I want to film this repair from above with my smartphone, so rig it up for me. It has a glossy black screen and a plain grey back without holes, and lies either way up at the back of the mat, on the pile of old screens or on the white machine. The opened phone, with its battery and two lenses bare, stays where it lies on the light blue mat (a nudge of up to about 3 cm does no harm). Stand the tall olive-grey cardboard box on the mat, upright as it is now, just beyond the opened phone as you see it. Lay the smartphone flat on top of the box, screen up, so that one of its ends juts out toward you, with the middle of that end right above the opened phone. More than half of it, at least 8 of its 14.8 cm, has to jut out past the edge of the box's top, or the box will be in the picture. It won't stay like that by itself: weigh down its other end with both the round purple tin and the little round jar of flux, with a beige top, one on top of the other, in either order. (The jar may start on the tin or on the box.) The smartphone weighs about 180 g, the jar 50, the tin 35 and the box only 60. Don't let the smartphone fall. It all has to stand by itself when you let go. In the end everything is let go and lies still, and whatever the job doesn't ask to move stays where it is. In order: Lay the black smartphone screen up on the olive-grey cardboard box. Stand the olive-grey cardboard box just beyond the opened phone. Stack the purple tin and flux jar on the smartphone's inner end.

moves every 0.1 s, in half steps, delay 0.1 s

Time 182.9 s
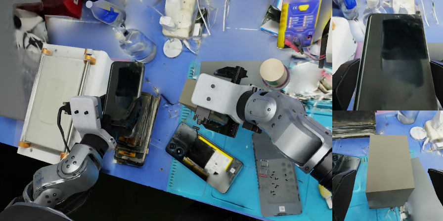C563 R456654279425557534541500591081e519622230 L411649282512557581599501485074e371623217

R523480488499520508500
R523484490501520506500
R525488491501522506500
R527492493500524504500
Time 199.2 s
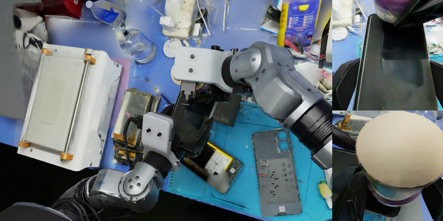C563 R450647286421560512515500599052e512615243 L446654273533554578592499462074e390643229

R498494502
hold
hold
hold
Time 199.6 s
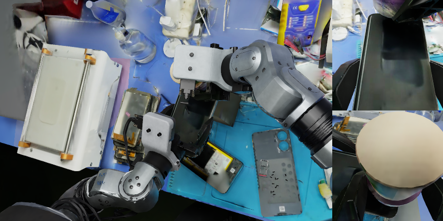C563 R450646287421559512515499599052e512615243 L446654273533554578592499462074e390643229

R502510498
R502520498
R502528498
R502532500
R502528498
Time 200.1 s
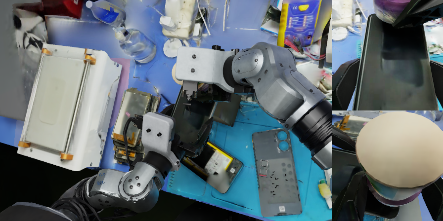C563 R450649287420559512515499599052e512616243 L446654273533554578592499462074e390643229

R502524498
R502518498
R502512498
R502510498498500500531
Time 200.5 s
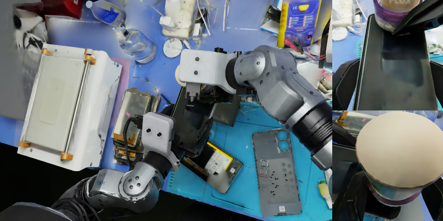C563 R450651287420559513515499599052e512618242 L446654273533554578592499462074e390643229

R502508498498500500531
R502510498498500498525
R502510496498500498506
R502508496
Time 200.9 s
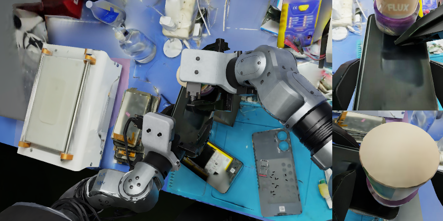C563 R450651287420558513515499599080e512618242 L446654273532554577592499462074e390643229

R502506498
hold
R506488497
R514474497
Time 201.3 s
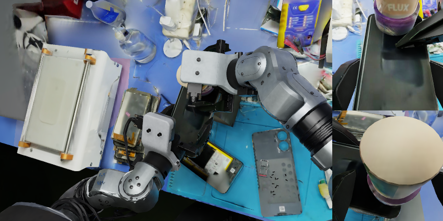C563 R451652287420559513515499599080e512617242 L446654273532554577592499462074e390643229

R520442496
R520416496
R531400487500504504500
R540394478498510504500
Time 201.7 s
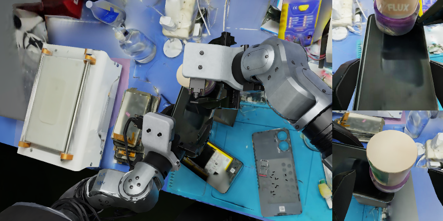C563 R456641286422560514517498599080e517611240 L446654273532554577592499462074e390643229

R551408466498518504500
R556424460499522506500
R543448465501518506500
R524460475500512504500
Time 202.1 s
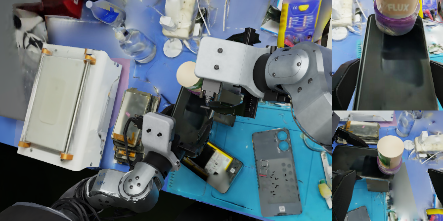C563 R467628281424560524529499596080e524604233 L446654273532554577592499462074e390643229

R505474489500506504500
R502488496
R500494498
R500496500
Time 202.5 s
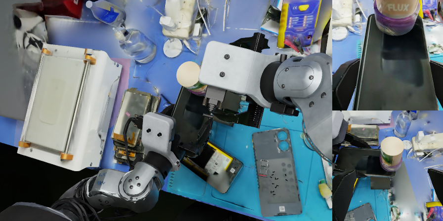C563 R468625279424560526531499595080e526602230 L446654273532554577592499462074e390643229

R502496500
hold
hold
hold
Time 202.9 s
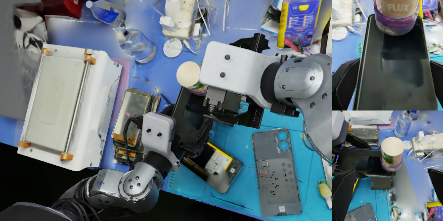C563 R468625279424559526532499595080e526602229 L446654273532554577592499462074e390643229

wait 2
L500502500
hold
L500504500
L500506498
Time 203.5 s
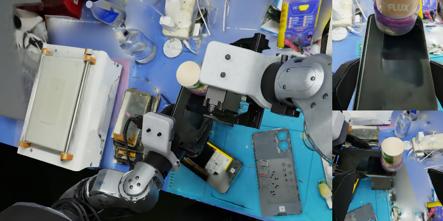C563 R468625279424559526532500595080e526602229 L446654273533554578592499462074e390643229

L500506498
L500506498
L500504498
hold
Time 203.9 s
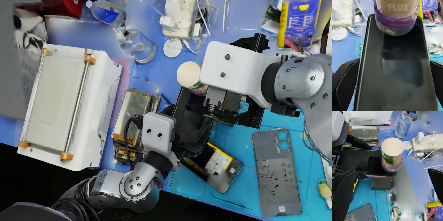C563 R468625279424559526532500595080e526602229 L446654273533554578592499462074e390643229

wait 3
L500504498
L500504498498500500507
L500504498
L500504498
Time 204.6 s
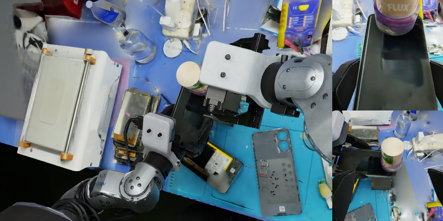C563 R468625279424559526532500595080e526602229 L446654273532554578593499462074e390643229

L500504498
L500504500
L500504500498500500514
L500504500498500500508
L500500500500500500506
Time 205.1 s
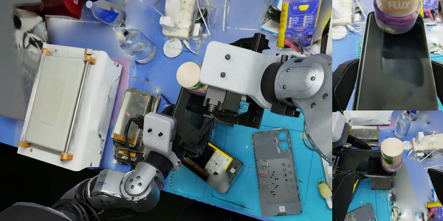C563 R468625279424559526532500595080e526602229 L446655273532555577593499462081e390643229

hold
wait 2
L500492500
L500484500
L500478502
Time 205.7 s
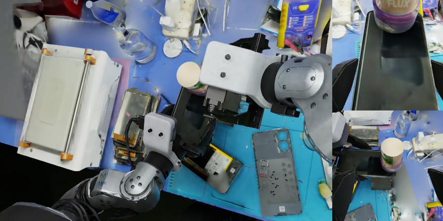C563 R468625279424559526532500595080e526602229 L446655273533555577593498462081e390643229

L500474502
L493468507504498500500
L487460509
L459470516504494500500
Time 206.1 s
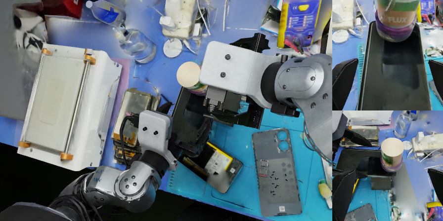C563 R468625279424559526532500595080e526602229 L446649274532554578593499463081e389641231

L436482521500492500500
L444490518500492498500
L446486520501492494500e458474468
L444488522502490496500e462474464
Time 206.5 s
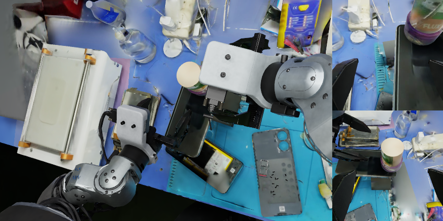C563 R468625279424559526532500595080e526602229 L435649276528555578594499467081e382635229

L440486524504490498500
L452484523504492498500
L456488521504492498500
L462490518504494500500
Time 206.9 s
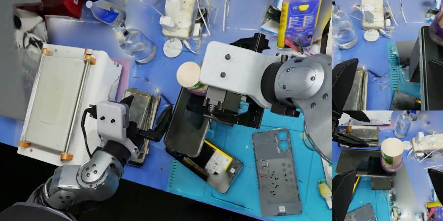C563 R468625279424559526532500595080e526602229 L426648279525555580596498471081e376631223

L467492515504494500500
L471490515504494500500
L475492515502494500500
L477492512
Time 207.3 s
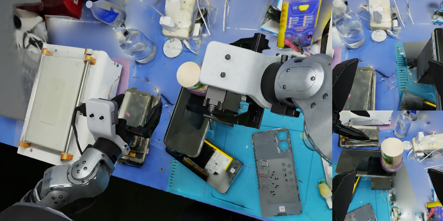C563 R468625279424559526532499595080e526602229 L422647281523555580596498473081e374628221

L479494510
L479496510502496502500
L479494510
L485496510
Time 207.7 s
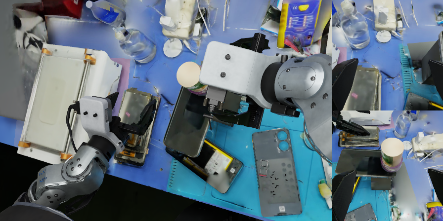C563 R468625279424559526532499595080e526602229 L419647281523555580596498474081e373627219

L489494509
L493494507
L493494507
L493494507
L493496507
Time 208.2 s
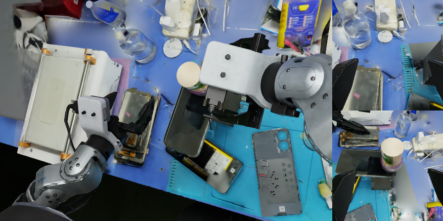C563 R468625279424559526532500595080e526602229 L419647282523555581597498474081e373626219

L494498505
L496498502
hold
hold
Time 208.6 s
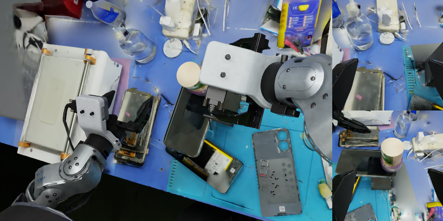C563 R468625279424559526532500595080e526602229 L418646282522554581597499475081e372626219

hold
hold
hold
hold
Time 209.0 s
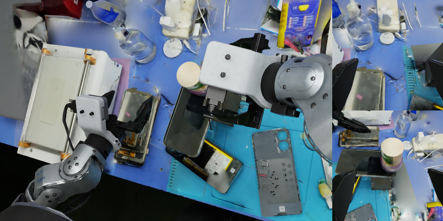C563 R468625279424559526532500595080e526602229 L418647282522554581597499475081e372626219

hold
hold
hold
hold
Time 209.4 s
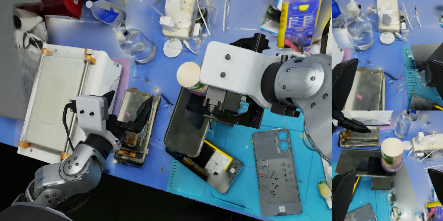C563 R468625279424559526532500595080e526602229 L418647282522554581597499475081e372626219

hold
hold
hold
hold
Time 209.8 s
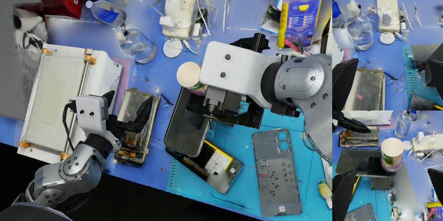C563 R468625279424559526532500595080e526602229 L418647282522554581597499475081e372626219

done
